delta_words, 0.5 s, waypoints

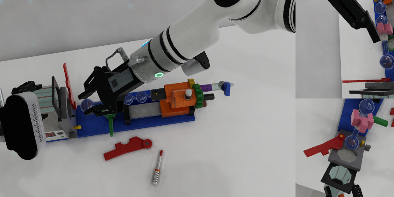R -109 548 272, -72 69 -11, 39 26 -88, 25. L -230 619 308, 17 73 66, 12 65 -75, 56. Camera 785, 0 89 46, 100 0 0

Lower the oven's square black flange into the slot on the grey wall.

R right 0 open 1 L right 1 down 7 near 2 tipaway 4 close 41
